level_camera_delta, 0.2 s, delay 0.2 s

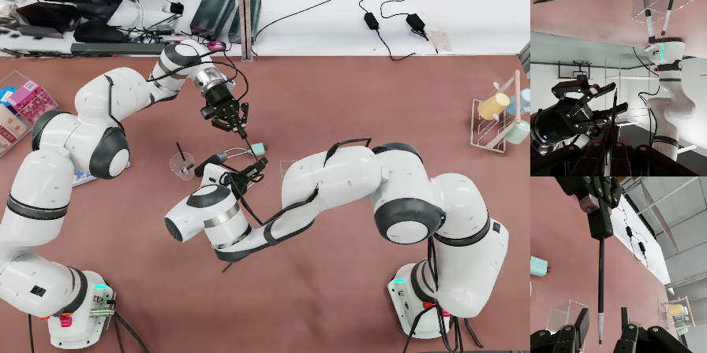R -4 963 496, 55 40 73, 58 -81 1, 39. L -55 929 580, 53 13 -84, 85 0 53, 5. Camera 1220, 1 90 43, 100 -1 0

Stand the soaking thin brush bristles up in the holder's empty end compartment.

R500499500500500500501 L500500500500500500495
